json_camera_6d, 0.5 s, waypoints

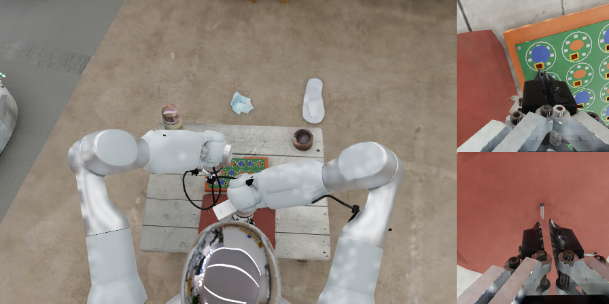R 47 247 1293, 1 46 89, -46 -78 41, 8. L -43 102 1351, 3 39 92, 28 -89 36, 3. Camera 1602, -1 -46 -89
{"right": {"position": [0.047, 0.247, 1.293], "rotation": [-0.887, 0.412, -0.209, -0.462, -0.784, 0.415], "gripper": 0.008}, "left": {"position": [-0.043, 0.102, 1.351], "rotation": [-0.961, -0.243, 0.133, 0.276, -0.890, 0.364], "gripper": 0.003}}

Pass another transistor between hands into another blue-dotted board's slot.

{"right": {"position": [0.048, 0.252, 1.303], "rotation": [-0.886, 0.413, -0.211, -0.464, -0.782, 0.416], "gripper": 0.008}, "left": {"position": [-0.044, 0.105, 1.357], "rotation": [-0.961, -0.243, 0.133, 0.275, -0.889, 0.365], "gripper": 0.000}}
